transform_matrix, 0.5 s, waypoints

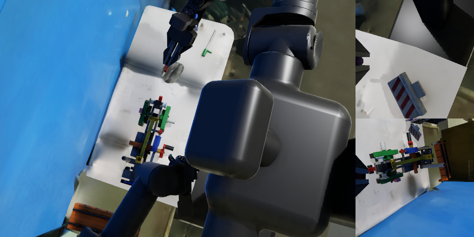R 274 -255 173, 21 79 -57, 97 -25 0, 8. L 114 47 64, 0 -19 -98, 93 36 -6, 12. Camera 124 99 1150, 6 -18 -98, -95 -32 0
right matrix: 0.140 0.969 0.206 0.274 0.558 -0.249 0.792 -0.255 0.818 0.004 -0.575 0.173; gripper: 0.008
left matrix: -0.361 0.933 0.004 0.114 0.915 0.355 -0.189 0.047 -0.178 -0.065 -0.982 0.064; gripper: 0.012

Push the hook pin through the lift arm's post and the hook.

right matrix: 0.089 0.995 -0.047 0.273 0.654 -0.023 0.756 -0.134 0.751 -0.098 -0.653 0.183; gripper: 0.000
left matrix: 0.177 0.984 0.013 0.153 0.979 -0.175 -0.102 0.081 -0.099 0.031 -0.995 0.098; gripper: 0.000
